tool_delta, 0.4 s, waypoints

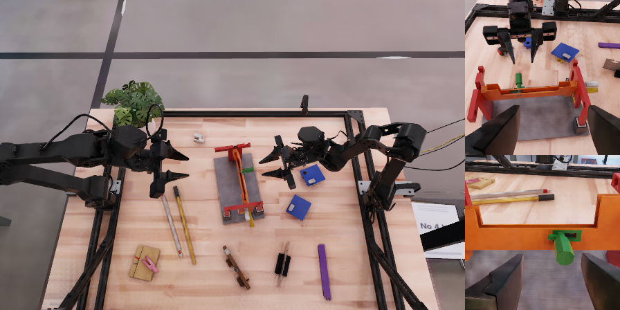R 93 929 396, -94 29 -18, -19 0 98, 38. L -139 749 324, 84 54 5, 6 -1 -100, 45. Camera 1029, -1 90 43, 100 1 0

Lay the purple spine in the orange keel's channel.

R493401471534479477501 L500500500500500500501
